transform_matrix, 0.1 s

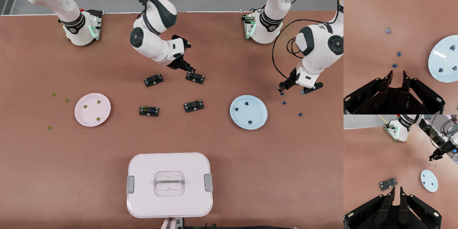R 315 96 147, -13 60 -79, 68 63 37, 19. L 372 563 59, -2 -6 -100, 38 -92 5, 35. Camera 869 28 1034, -35 -3 -94, -1 100 -2
right matrix: -0.723 0.680 -0.125 0.315 0.491 0.632 0.600 0.096 0.487 0.372 -0.790 0.147; gripper: 0.019
left matrix: 0.923 0.385 -0.018 0.372 0.383 -0.922 -0.056 0.563 -0.038 0.045 -0.998 0.059; gripper: 0.035

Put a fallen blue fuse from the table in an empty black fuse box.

right matrix: -0.723 0.680 -0.125 0.315 0.491 0.632 0.600 0.095 0.487 0.372 -0.790 0.148; gripper: 0.018
left matrix: 0.897 0.441 -0.006 0.384 0.441 -0.897 -0.015 0.579 -0.012 0.010 -1.000 0.049
